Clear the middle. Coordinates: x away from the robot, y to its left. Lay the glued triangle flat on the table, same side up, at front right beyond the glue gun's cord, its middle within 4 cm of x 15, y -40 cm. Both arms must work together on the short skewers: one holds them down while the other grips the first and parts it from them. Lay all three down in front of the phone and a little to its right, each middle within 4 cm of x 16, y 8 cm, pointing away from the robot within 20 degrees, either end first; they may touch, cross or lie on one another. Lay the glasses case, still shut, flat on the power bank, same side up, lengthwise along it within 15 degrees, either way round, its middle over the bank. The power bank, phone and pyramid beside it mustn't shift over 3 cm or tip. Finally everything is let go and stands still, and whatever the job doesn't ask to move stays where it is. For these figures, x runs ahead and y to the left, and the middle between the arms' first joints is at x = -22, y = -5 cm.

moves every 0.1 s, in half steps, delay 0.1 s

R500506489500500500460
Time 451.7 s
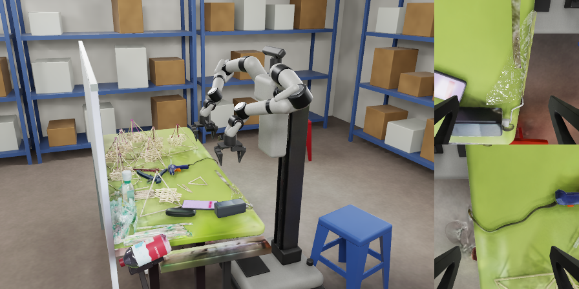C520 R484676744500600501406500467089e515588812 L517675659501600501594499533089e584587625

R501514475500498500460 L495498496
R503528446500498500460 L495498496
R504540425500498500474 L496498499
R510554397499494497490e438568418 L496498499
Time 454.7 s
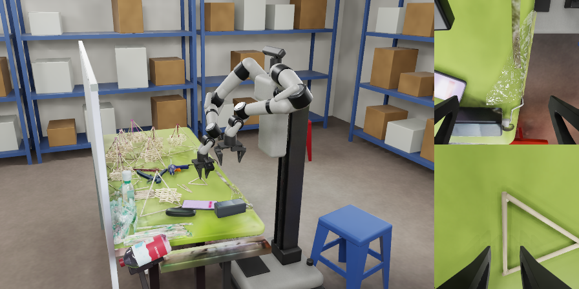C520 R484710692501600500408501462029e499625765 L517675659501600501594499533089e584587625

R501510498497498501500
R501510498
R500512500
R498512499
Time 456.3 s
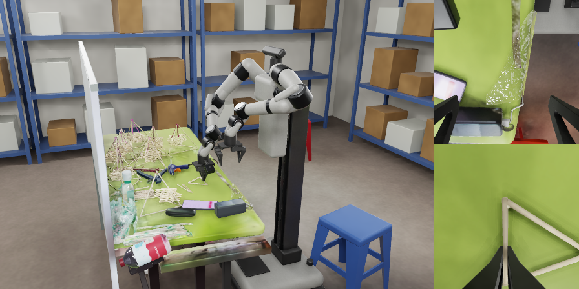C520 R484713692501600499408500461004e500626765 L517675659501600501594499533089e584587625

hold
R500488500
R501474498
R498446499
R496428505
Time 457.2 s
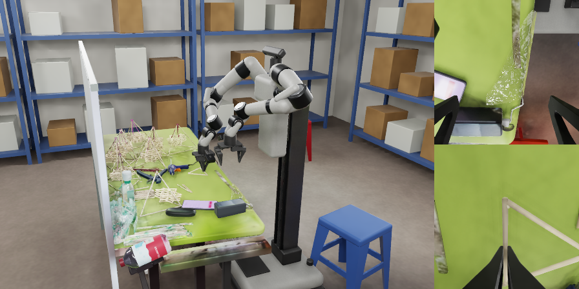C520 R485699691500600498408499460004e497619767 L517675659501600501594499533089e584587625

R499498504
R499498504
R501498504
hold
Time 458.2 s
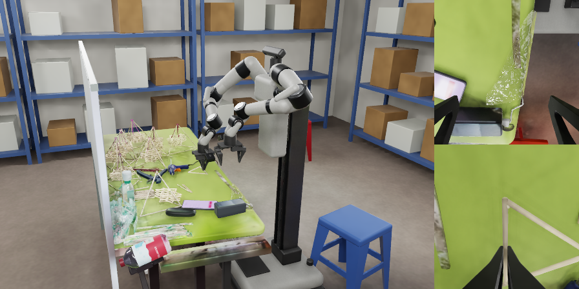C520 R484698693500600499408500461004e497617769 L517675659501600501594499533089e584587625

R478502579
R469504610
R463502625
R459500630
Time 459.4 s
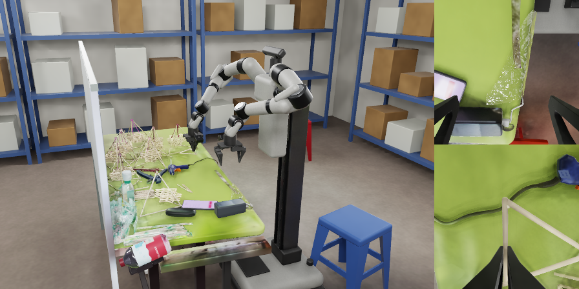C520 R467697759501600499409500459004e514594812 L517675659501600501594499533089e584587625

R475536604
R490554562
R501564526
R504552499
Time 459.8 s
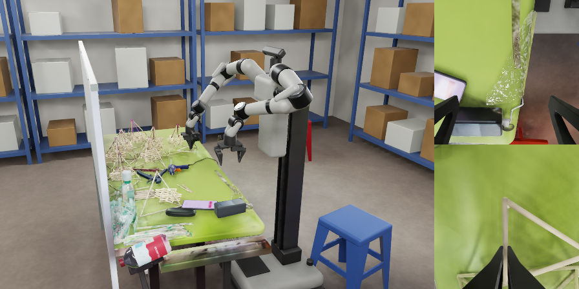C520 R463704779500600500408500462004e517592815 L517675659501600501594499533089e584587625

R503538491
R498520495
R497512497
R499508497500498500514
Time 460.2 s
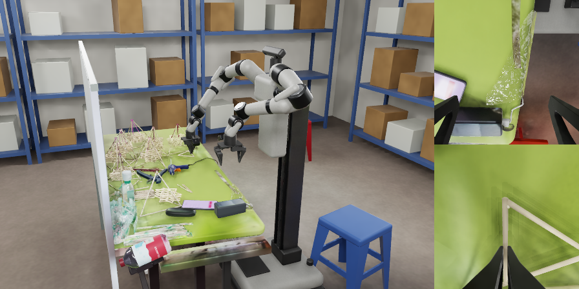C520 R463710778501600500408501462004e516597814 L517675659501600501594499533089e584587625

R499506497499498502513
R501506498499498502510
R500506500
R500506500
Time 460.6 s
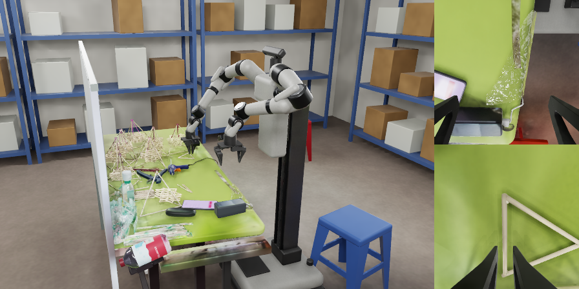C520 R463710778500600500408500461015e516597814 L517675659501600501594499533089e584587625

R501504498
hold
hold
hold
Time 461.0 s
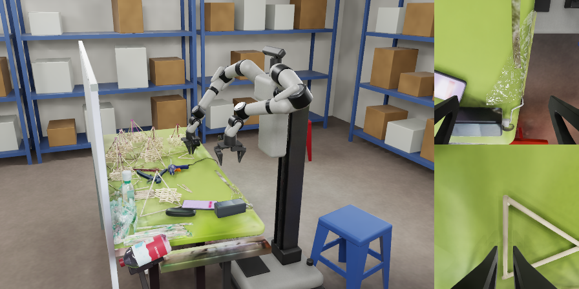C520 R463710778500600500408500461015e516597814 L517675659501600501594499533089e584587625

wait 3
R500490500 L494504500501504503460
R500480500 L487508500502510507460
R500454494 L469516497503520514460
R495428483 L458526493504526518460
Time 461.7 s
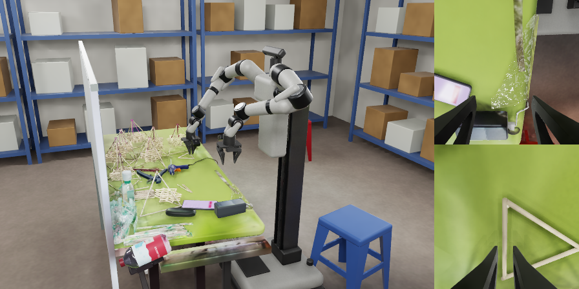C520 R463709777500600499408499460015e516597814 L514675660497600503596502527047e584587625

R489426449501498498500 L443536492504536525461e493504502
R489438417499496497500 L438542495507542528477e487510500
R490466381493492495500 L431540496508546531500
R492488359491488495500 L422534499507548532500
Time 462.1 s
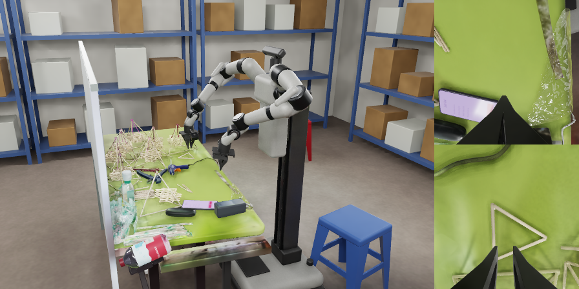C520 R461697767501600499409500458015e515593813 L502683658480598510598520502000e583590624

R490496358493488495500 L433546503509546529500
R488498364493488495500 L436550507509546529500
R483496364493490495500 L436552511509548529500
R485496365493490495500 L440554514511546529500
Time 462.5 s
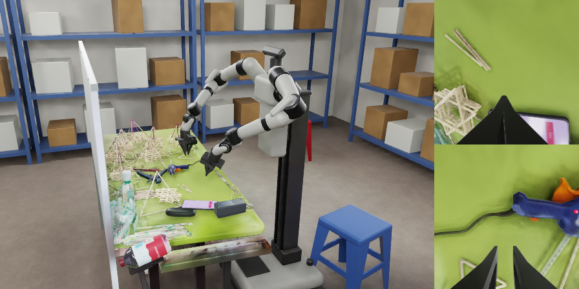C520 R459697739505600493413501451015e506602802 L487690657464590524586542471000e577599624

R490496362493488495500 L444558520511546529500
R490496362493488495500 L449560524509546527500
R492498363494488494500 L458554527509540522500
R493500361493488495500 L466546530510532520500
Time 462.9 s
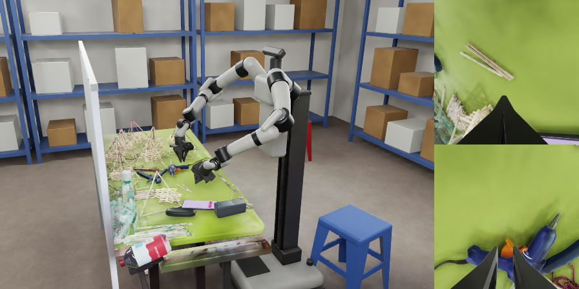C520 R455697712508599489417500445015e498611786 L475701658457580542562559449000e567613628

R497514367493488495500 L479532524508522513500
R500530377494488494500 L487522519505514508500
R506544407496488492500 L494510511502508505500
R509548429496490494500 L497504508
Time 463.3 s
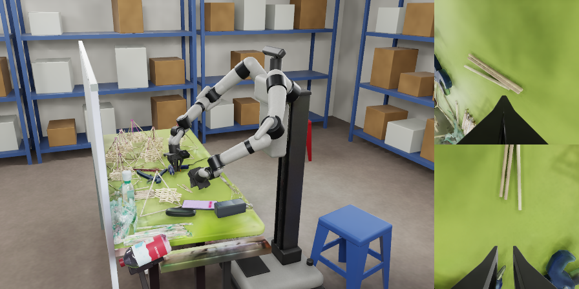C520 R452700688510598485421499439015e496618766 L471706661457574551548567443000e560622632

R510536455498494495500 L502502505
R508526473 L503502503
R502512488 L503502503
R501504498 L503502503
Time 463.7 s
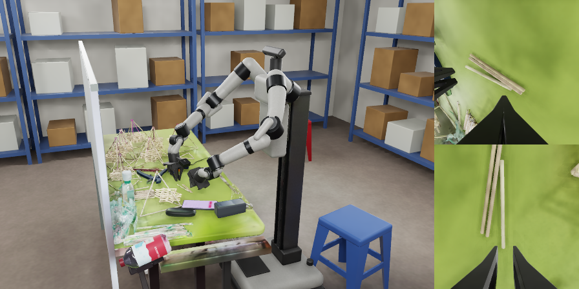C520 R453707679514598484424500436015e497623754 L470706661456574551547567443000e559622633

L503502503
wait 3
L500506500
L499514502
L499518504501498498500
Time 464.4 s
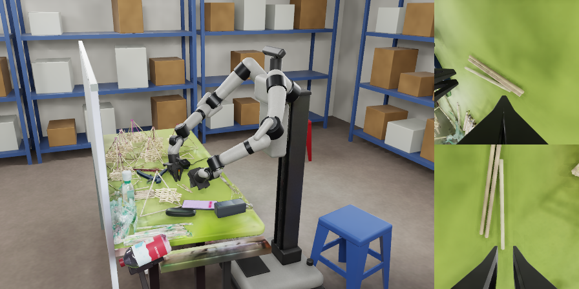C520 R453707679514598484424500436015e497623754 L471707662457574551547567443000e559623633

L496516505
L495516502
L497518501
L499516502
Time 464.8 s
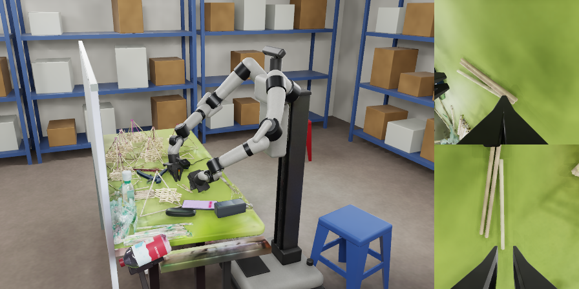C520 R453707679514598484424500436015e497623754 L470711662457574551548567443000e558625635

L499512502
L497506501
L500506500
L502506501
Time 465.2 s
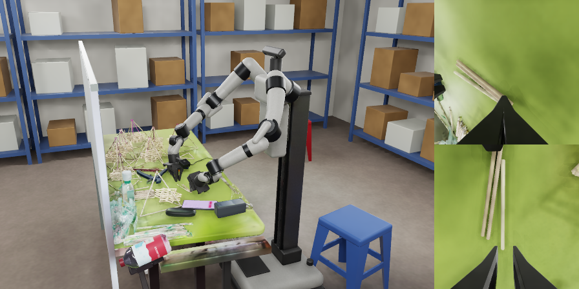C520 R453707679514598484424500436015e497623754 L470712662456574551548567443000e557626635

L502506501
L503506499
L503506499
L502506501
L502506501
L500504500
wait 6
R503504499
R503506497
R504508499
R504512501500502500500
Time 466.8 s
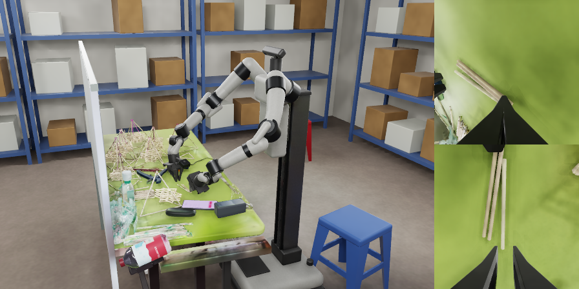C520 R453707679514598484423500436015e497623754 L470712662456574552548568444000e557626636

R504514501
R504514499499504502500
R504512499
R502514501
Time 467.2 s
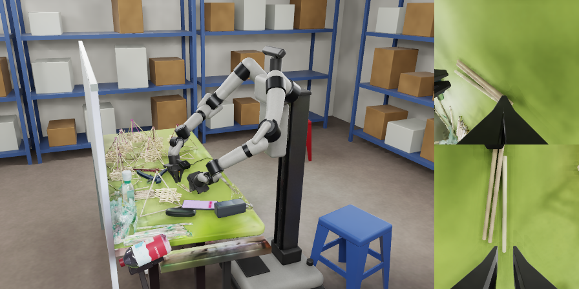C520 R453709680513598484422500437015e498624754 L470712662456574552548568444000e557626636

R503514499
R503512497
R503512499
R501512498
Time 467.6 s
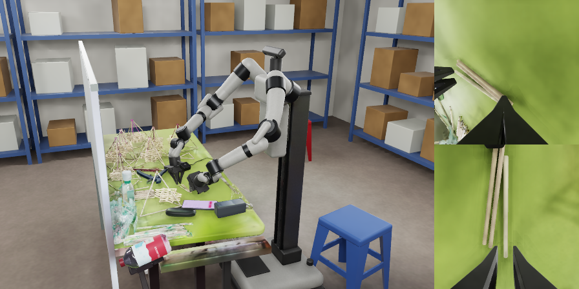C520 R454711679513598484422500437015e498625753 L470712662456574552548568444000e557626636

R503510499
R503510499
R501510498
R501510498
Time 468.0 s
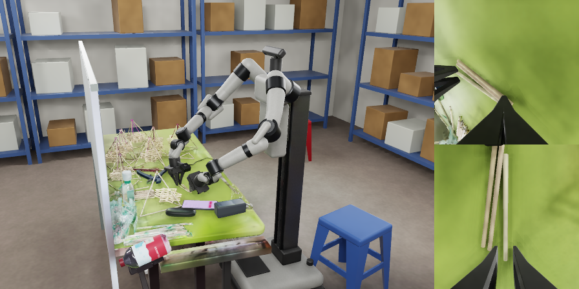C520 R454713679513598484422500437015e499625753 L470712662456574552548568444000e557626636

R503510499
R500500500
L503502499
hold
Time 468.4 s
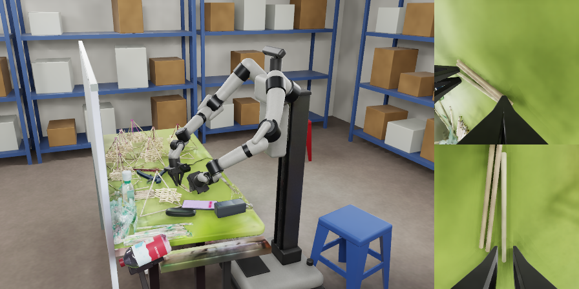C520 R453713679513598484422500437015e499625752 L470712662456574552548568444000e557626636

hold
R500502500500500500495
R500502500500500500495
R501502498500500500487
R501502498500500500490
hold
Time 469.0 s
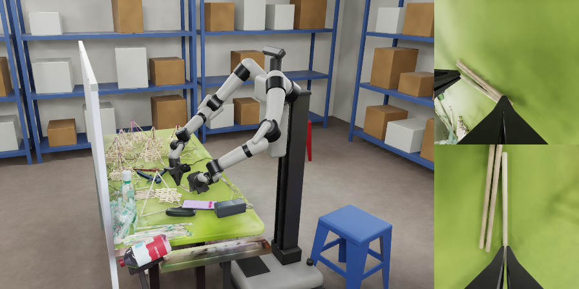C520 R453713679513598484422500437002e499625752 L470712662456574552548568444000e557626636

L503500499
hold
R497498501
R495494502
R484476509
R476458513
R473438516
R473430522
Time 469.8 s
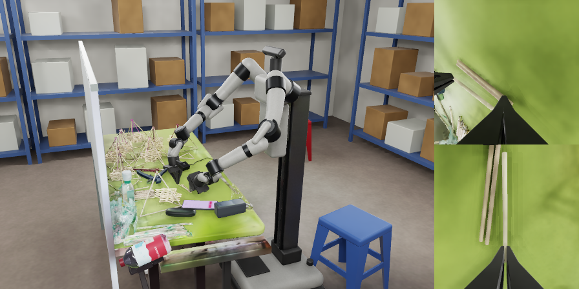C520 R452709680513598483422500437002e498624753 L470712662456574552548568444000e557626636

R480444520
R487464519 L502498501
R496484511
R500494506
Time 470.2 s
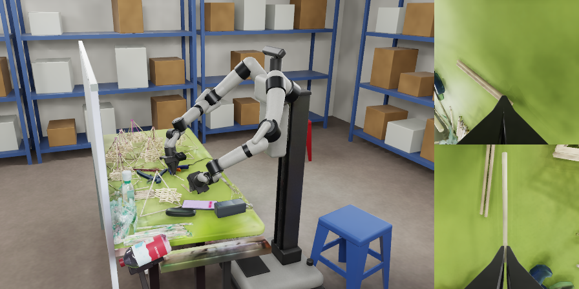C520 R448700682512598482422498437002e496620758 L470712662456574552548568444000e557626636

R499496504
R499496502
R499496502
hold
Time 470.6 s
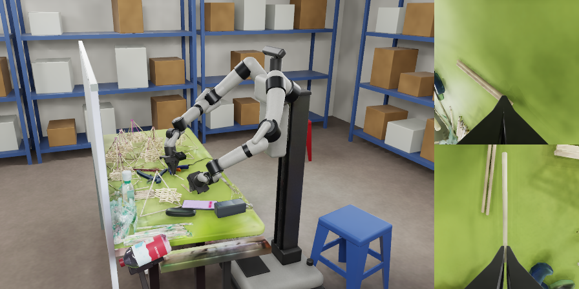C520 R448699683512598483422499437002e496619758 L470712662456574552548568444000e557626636

hold
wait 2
R505500498500496500498 L502492501
R511500498498492499498 L502484501
R527500491497480501498 L506464489
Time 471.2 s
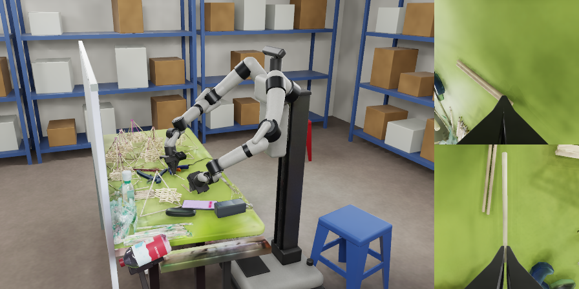C520 R449699683513598483423499436002e496619759 L470712663457574552548567444000e558626635

R539500486496472501498 L504444478
R556500482493462502498 L512432445499486497540
R563500480492456504498 L523430419500472494540
R570504477492450504498 L546438391498462489540
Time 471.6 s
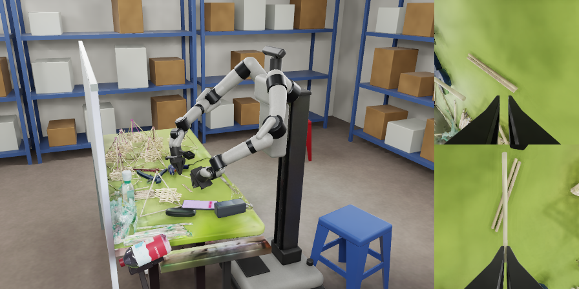C520 R458699680516597483439496421002e496619761 L474704659456574551553567448019e563619630

R572500471492448504498 L559444379497460484540
R573500463490446503498 L559440377499460485531
R571498458490444503498 L552434380498458487517
R567500445490446503498 L544444395498464489500
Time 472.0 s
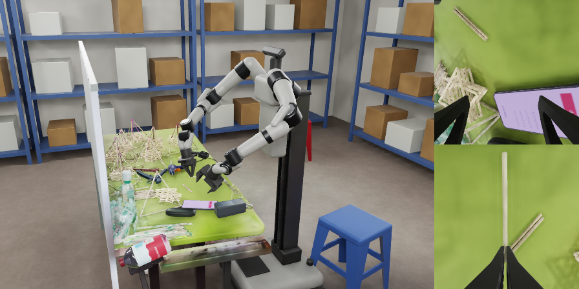C520 R472699676520597485472492404002e496620761 L486694637453580538573559466070e576605624

R566502437490446503498 L540452408499470491500
R549524447491450501498 L528462427510446489500
R535544462491454501498 L519468443522420487500
R523552477492464499498 L513474458530412487500
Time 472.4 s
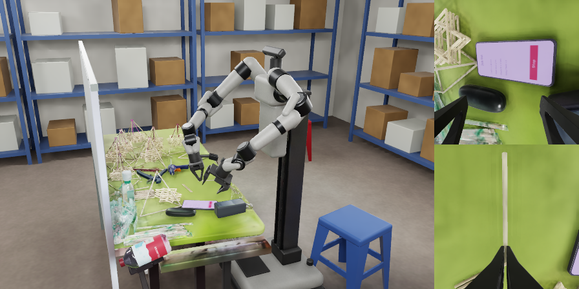C520 R482702666522597488510486401002e498621750 L494688620451583525586552497072e584594623

R521546484492470497498 L508476467531410490500
R512532490494486498498 L503480474529414491500
R513522492 L501480479526420492500
R512512491 L500478477526420492500
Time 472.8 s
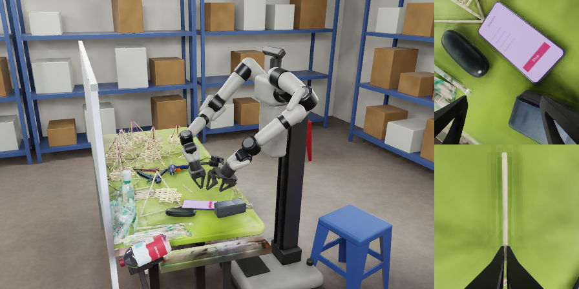C520 R483710665523597490524484404002e501623740 L497686614448585511571536560072e589589623

R509506493 L501480475526420492500
R506504496499498497515 L500482477524426494500
R505504498499498497514 L494480481521432495500
R508502496499500497511 L489482490518446496500
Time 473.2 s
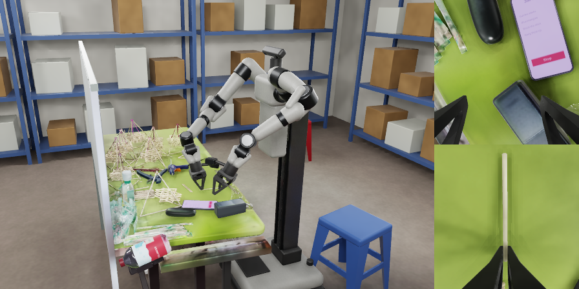C520 R483711665523597490525484404009e502624739 L501686609452588498528518594072e589588623

R508502495 L491484490516456497500
R505502498 L494486487509470499500
L495488490504480499500
L493488495502490501500
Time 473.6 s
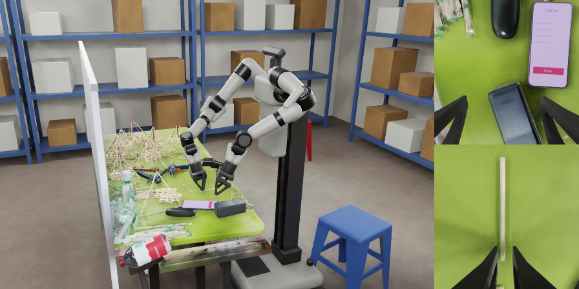C520 R484712664524596489525483405015e502624739 L500685609456590495502507600072e587589623

L491488497
L491488495
L492488497
L492488497
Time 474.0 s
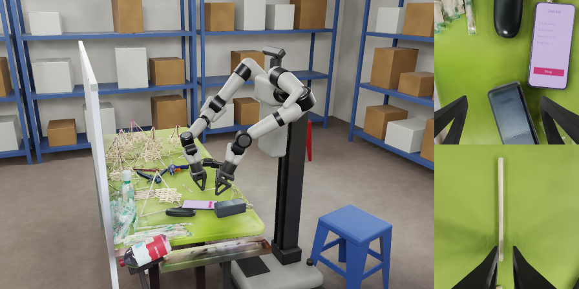C520 R484711664524596489525483405015e502624739 L500685608457590494499506600072e587589623

L492488497
L492490497
L496494499
hold
hold
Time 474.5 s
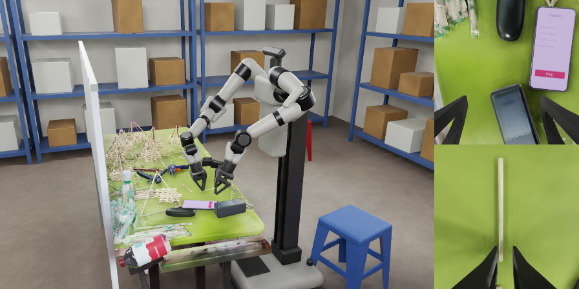C520 R484711664524596489525483405015e502624739 L500683608456590493499507600072e587589623

hold
R500492500
R499482502
R492468504
R480458510
R459464519510536508508
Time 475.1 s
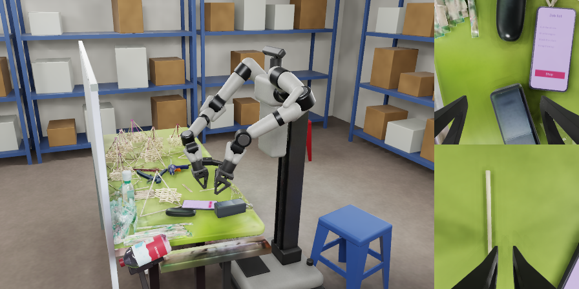C520 R486707662527596487525480405015e501623741 L500683608456590493499507600072e587589623

R449476522516570510508
R448492532518576509505
R445502535518572509500
R453506530518570509500
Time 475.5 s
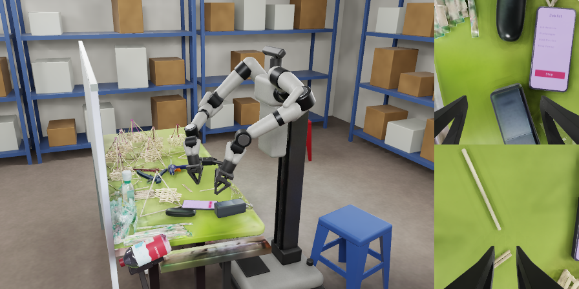C520 R477703664515598486481489402021e498621751 L500683608456590493499507600072e587589623

R460506524516568508500
R463510521515568505500
R467512516513568505500
R480516510512558502500
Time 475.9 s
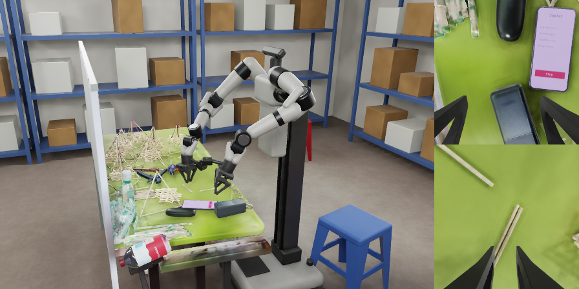C520 R467705670503600493435497424022e498622752 L500683608456590493499507600072e587589623

R484518509510548502500
R487512506508534503500
R493508502504522501500
R498502499502510501500
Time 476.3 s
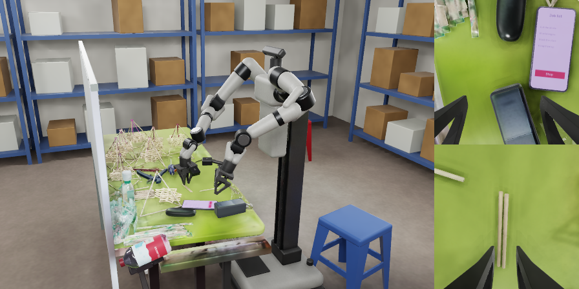C520 R464708672501600499415500447022e500624746 L500683608456590493499507600072e587589623

hold
R497500503
R497500503
R497500503
R497500503
hold
